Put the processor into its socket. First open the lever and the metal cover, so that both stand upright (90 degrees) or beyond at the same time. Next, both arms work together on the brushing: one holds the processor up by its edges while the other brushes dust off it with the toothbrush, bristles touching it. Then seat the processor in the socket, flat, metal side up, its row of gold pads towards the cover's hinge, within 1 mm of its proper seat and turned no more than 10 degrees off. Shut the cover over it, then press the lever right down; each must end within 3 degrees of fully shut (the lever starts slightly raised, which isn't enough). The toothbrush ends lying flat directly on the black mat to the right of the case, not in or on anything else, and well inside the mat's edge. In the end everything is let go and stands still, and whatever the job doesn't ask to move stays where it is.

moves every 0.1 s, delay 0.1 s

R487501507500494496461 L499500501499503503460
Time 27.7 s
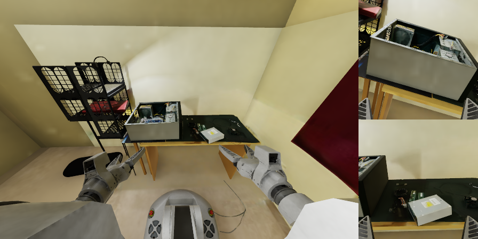C533 R569600340496532595600502503119e556564176 L443607334500537593595470512119e460562172 E500533

R474502515501489491461 L497500502498506506460
R476501514501490492481 L500498503499506505460e467505501
R474501515501490493500 L501497504499506505461e461503502
R470502518501488491500 L500499503498507508470
R475501515501490492500 L501498503498506506494
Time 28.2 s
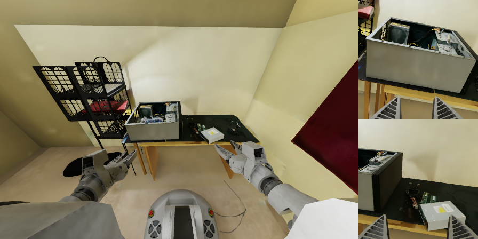C533 R559601346486533593598489519079e565573181 L441607334504540591598479505037e449564172 E500533

R475501515501489492500 L500498503498506505500
R470502517501487491500 L500498504498507506500e472505508
R476501514501490492500 L501498504499506505500e474502506
R476500515501490492500 L501498503499506506500
R471502517501488490500 L499499502498507507500
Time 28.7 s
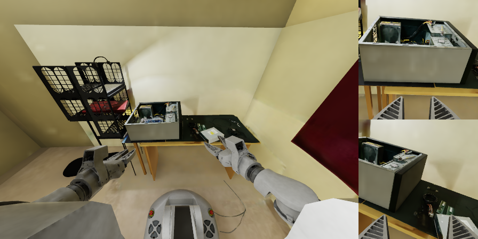C533 R546602353473534590590476536079e578584193 L440607336509544589599490496034e438566175 E500533

R477500515501490492500 L501499502498506505500
R477500516502490492500 L501498503498506505500
R472502518502488490500 L499498503498507507500
R478500515501490492500 L501498503499506506500e476497509
R479498516501490492500 L501498503499506506500e475496509
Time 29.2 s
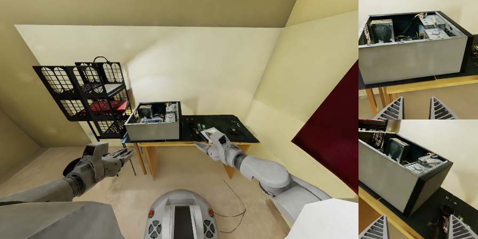C533 R532604360461538584577462552079e590593211 L439607337513549586599500485034e428568180 E500533

R473501518501488490500 L498500503498507507500
R481499517502491491500 L499502502498506505500
R481498518502491491500 L499501502498506505500
R473501519502489490500 L498501502497506507500
R482497518502491492500 L498501502498505506500e477493512
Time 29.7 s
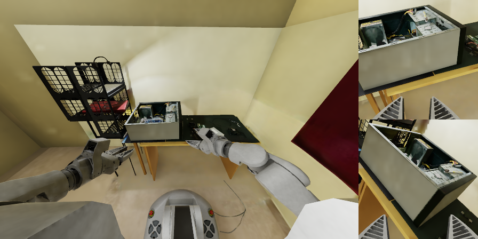C533 R518606366452543576559452565079e598597233 L438606338516553583596510475034e418567184 E500533

R483496519502491492500 L499500502498506505500e476489511
R474501519502488490500 L497501502498507507500
R482497519502491492500 L498501502498506506500
R482494519503491491500 L497501502497506506500
R472497516502488489500 L496501503497507508500
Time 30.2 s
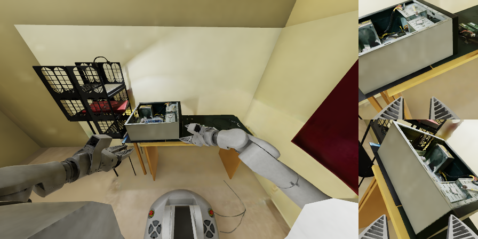C533 R506607373445549567539444573079e602595257 L437606339519558579592519465034e407562190 E500533

R484493516502492492500 L498500502498505506500e481485511
R490489513503492492500 L497500502498505506500e481481511
R485496504502488489500 L496502502497507508500
R489492504503486487500 L497502502497509509500
R494490505503486487500 L496502502497509509500
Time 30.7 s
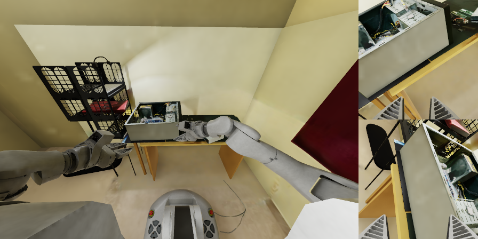C533 R495608374442559556512438577079e603588277 L435606340520564575584528454034e397555198 E500533

R496492504503486486500 L495501503497509509500
R496492504503486486500 L496500504497509509500
R496490504503486487500 L496500504497509510500e482471520
R495491503503486487500 L496500503497509510500e484470520
R495492501502486487500 L499502501497509509500
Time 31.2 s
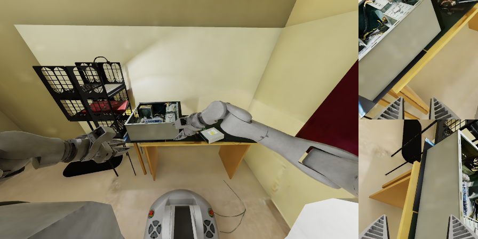C533 R493607373444571543477437574079e605576293 L432606342520571568571538440034e388544207 E500533

R494491500502485487500 L497501503497509509500
R493490500503485487500e495466532 L496501503497509509500
R493491499503486487500e494462532 L496501503497509509500
R495487502503486487500 L497501503497509509500
R494488500502485487500 L497501503497509509500
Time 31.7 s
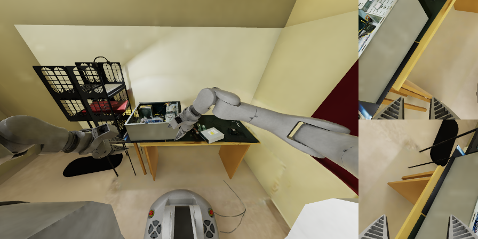C533 R490606371453583531445445563079e601563307 L430606343518577561554544428034e383533215 E500533

R492491497502485487500 L497501503497509509500
R492492495502485487500e484462525 L497501503497509509500
R492492496502485487500e484458524 L498501503497509509500
R493485502504486487500 L498501502497509509500
R493489498503486487500 L497501502497509509500
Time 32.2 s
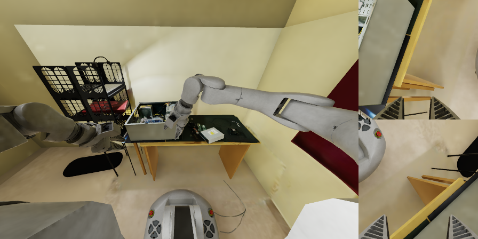C533 R487605368468592522419461544079e592547319 L428605345513583554535547419034e381525224 E500533

R492491495502485487500e477454518 L497501503496508509500
R493489497502485487500e475450516 L497501503496508509500
R491486500503485487500 L497501503497509509500
R491488499503486488500 L498501502497509508500
R493492497502488490500 L498501502498507507500
